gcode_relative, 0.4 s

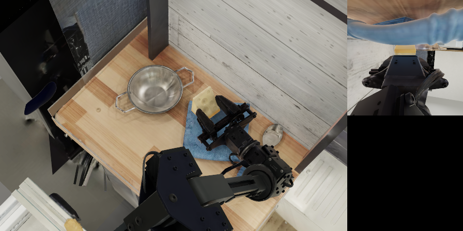R 358 27 53, 21 96 -21, -98 21 -4, 35. Camera 96 -122 764, 28 25 -93, 66 -75 0

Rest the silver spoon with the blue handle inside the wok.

G91 G1 X-0.2 Y0.2 Z-0.5 A0.5 B0.2 C0.4 S55.6
